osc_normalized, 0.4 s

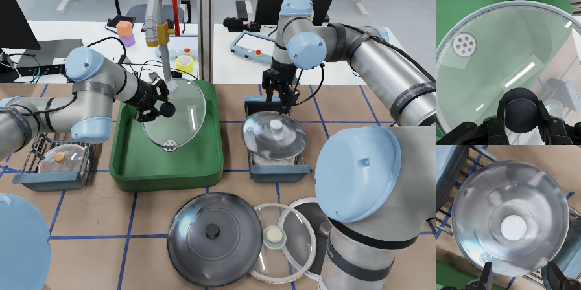R 647 -223 232, -7 -1 -100, -85 -52 6, 60. L 614 123 251, 40 -42 -81, 66 -49 58, 33. Camera -11 -5 869, 62 -4 -79, -2 -100 3

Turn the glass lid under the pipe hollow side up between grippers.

[-0.220, 0.402, 0.535, -0.016, 0.249, -0.598, -0.06, -0.319, -0.303, 0.103, -0.242, -0.418, 0.115, 0.99]
